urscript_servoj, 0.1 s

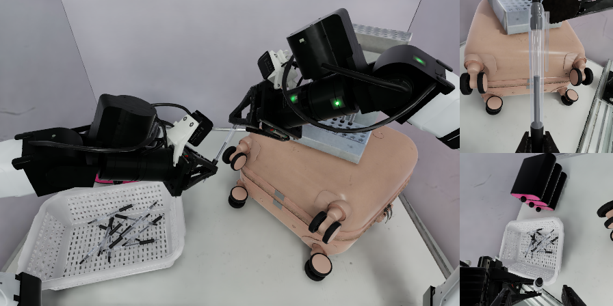R joints 61 96 117 -56 3 49, 228 -11 410, 43 70 -57, 35 -71 -61, 40. L joints -61 73 67 -23 0 -9, 195 50 326, 43 -78 -46, -83 -54 14, 8. Camera -176 8 685, 76 1 -65, 3 -100 2
servoj([1.0666, 1.6757, 2.0411, -0.9737, 0.0503, 0.8529]) # right
rq_move(143) # right
servoj([-1.0631, 1.2722, 1.1776, -0.3958, 0.0046, -0.1619]) # left
rq_move(232) # left

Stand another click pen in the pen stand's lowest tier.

servoj([1.0683, 1.6882, 2.0203, -0.9552, 0.0570, 0.8529]) # right
rq_move(140) # right
servoj([-1.0611, 1.2690, 1.1860, -0.3940, 0.0076, -0.1611]) # left
rq_move(255) # left
